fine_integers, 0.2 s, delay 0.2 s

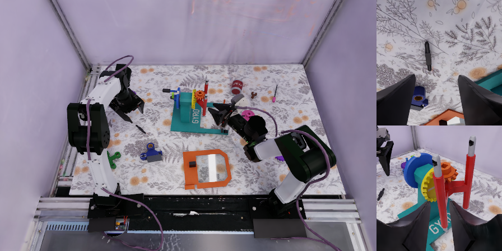R 351 -68 191, 70 70 15, 70 -71 -1, 28. L 382 268 83, 15 3 -99, 73 -68 9, 56. Camera -194 15 965, 51 2 -86, 1 -100 -1
35145,-6822,19114,-16054,-6558,-18714,2794,38212,26807,8319,28448,12445,2327,5573

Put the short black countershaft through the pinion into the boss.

35154,-6830,19119,-16057,-6551,-18720,2730,37083,27469,7561,28721,12847,1802,5606
